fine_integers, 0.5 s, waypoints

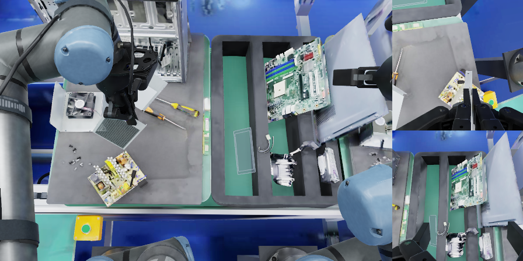R 373 -288 435, 48 1 -88, 0 -100 -2, 88. L 347 166 296, -36 -14 -92, -92 23 32, 4. Camera 73 22 985, 34 0 -94, 0 -100 0
37319,-28801,43496,-30293,59,-7702,8759,34690,16622,29564,17392,-21481,-1662,373

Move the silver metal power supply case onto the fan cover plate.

37319,-28803,43495,-30294,59,-7702,8760,38609,19550,19926,17408,-19162,3386,0
